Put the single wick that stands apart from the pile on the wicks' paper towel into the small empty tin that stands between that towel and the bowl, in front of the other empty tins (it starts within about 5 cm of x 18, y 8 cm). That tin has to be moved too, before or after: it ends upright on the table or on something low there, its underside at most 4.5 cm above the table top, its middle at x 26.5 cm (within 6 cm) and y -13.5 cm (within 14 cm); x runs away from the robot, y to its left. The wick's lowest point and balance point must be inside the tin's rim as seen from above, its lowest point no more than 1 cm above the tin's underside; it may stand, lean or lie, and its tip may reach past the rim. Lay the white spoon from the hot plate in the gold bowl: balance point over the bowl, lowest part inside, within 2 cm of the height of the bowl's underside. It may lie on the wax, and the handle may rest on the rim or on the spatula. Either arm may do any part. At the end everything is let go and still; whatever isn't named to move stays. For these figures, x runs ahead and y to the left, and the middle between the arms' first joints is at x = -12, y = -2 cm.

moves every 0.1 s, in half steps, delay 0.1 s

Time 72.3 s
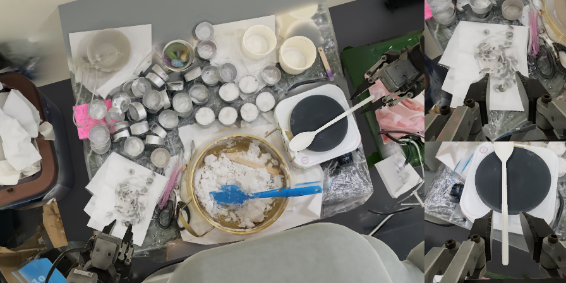C581 R567796315446577467448499585031e637710263 L455807263519576562596499472026e446705135

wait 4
R496514500 L502516502
R492526499 L504530504
R492530499498502500500 L502536502
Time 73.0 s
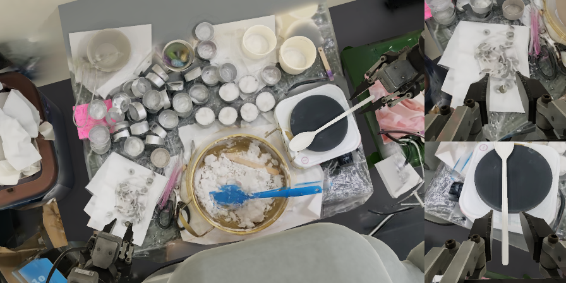C581 R567798315446577467448499585031e636711263 L455809264519576563596499472026e446706136

R498526502e498490518 L502534502
R500522502e502480520 L500528500
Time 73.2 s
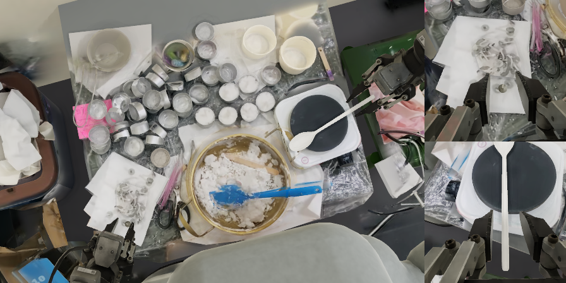C581 R566801315446577467448500585031e636712264 L455812264519576563596499472026e446709137

R506520499 L500524500
R502516500 L500518500
